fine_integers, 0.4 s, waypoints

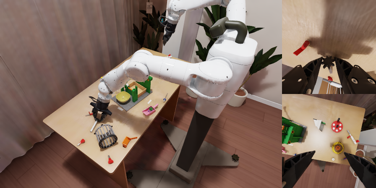R 443 -322 292, 18 0 -98, 16 -99 3, 87. L 539 381 20, 14 42 -90, -96 -17 -23, 37. Camera -54 745 856, 41 -59 -69, -82 -57 0
44292,-32244,29167,31044,2521,2873,8746,53914,38140,1975,-21161,16840,2207,3720

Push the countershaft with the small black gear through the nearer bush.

44264,-32259,29153,31055,2517,2847,8745,53819,38101,3167,-21083,16943,2202,0
